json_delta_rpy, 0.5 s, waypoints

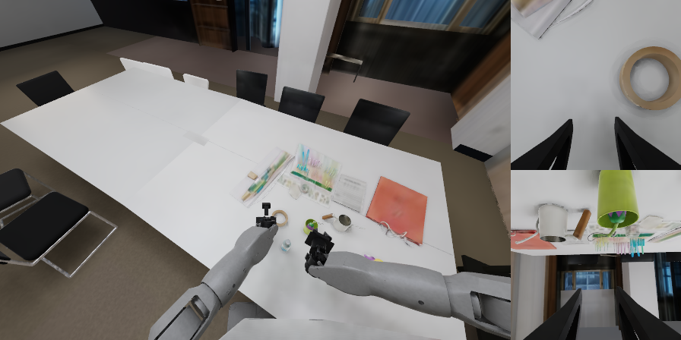R 435 -236 197, 74 -39 -55, 48 87 3, 35. L 523 15 93, 46 1 -89, 0 -100 -1, 42. Base. Camera 156 59 1007, 63 1 -78, 1 -100 -1

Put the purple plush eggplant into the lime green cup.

{"right": {"position": {"x": -6.4, "y": -1.2, "z": 0.2}, "rotation": {"roll": -0.1, "pitch": 0.2, "yaw": 0.1}, "grip": 0.40}, "left": {"position": {"x": -0.2, "y": -2.4, "z": 0.4}, "rotation": {"roll": -0.3, "pitch": 0.2, "yaw": -0.1}, "grip": 0.47}}
